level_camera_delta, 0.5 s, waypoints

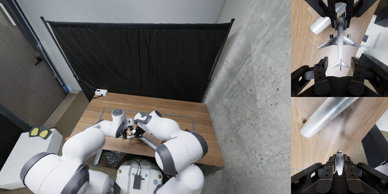R -57 1010 490, -53 84 -12, 23 0 -97, 16. L -143 965 471, 6 100 2, 23 1 -97, 49. Camera 1151, 2 72 69, 100 -3 0

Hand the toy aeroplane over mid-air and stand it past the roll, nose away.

R500500500500500500484 L506536502499499500488
